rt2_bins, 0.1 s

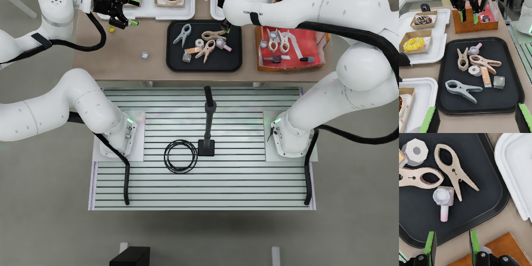R 353 -105 142, 0 2 -100, 86 -52 -2, 42. L 352 251 216, -2 -90 -44, -100 2 0, 88. Camera -315 8 1108, 22 1 -98, 1 -100 -1

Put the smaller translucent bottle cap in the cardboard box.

0 127 133 125 127 128 133 131 128 128 128 128 128 128 0
